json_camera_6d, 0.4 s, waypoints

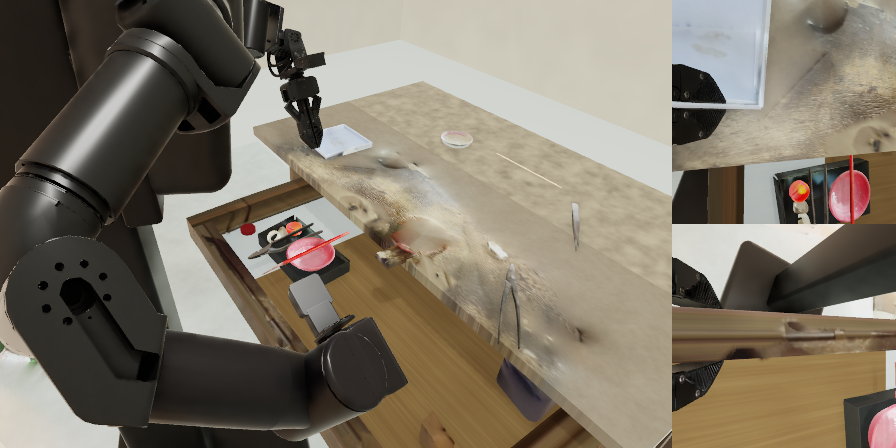R -38 261 777, -27 43 86, 84 -34 43, 48. L -55 -205 1212, 26 94 23, -84 33 -43, 5. Camera 603, 0 -79 -61
{"right": {"position": [-0.038, 0.261, 0.777], "rotation": [-0.475, -0.839, 0.265, 0.837, -0.338, 0.431], "gripper": 0.048}, "left": {"position": [-0.055, -0.205, 1.212], "rotation": [0.482, 0.079, -0.873, -0.838, 0.333, -0.432], "gripper": 0.005}}

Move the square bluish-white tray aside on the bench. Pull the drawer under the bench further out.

{"right": {"position": [-0.044, 0.264, 0.774], "rotation": [-0.474, -0.840, 0.265, 0.835, -0.332, 0.439], "gripper": 0.036}, "left": {"position": [-0.058, -0.204, 1.218], "rotation": [0.486, 0.078, -0.871, -0.836, 0.332, -0.437], "gripper": 0.000}}
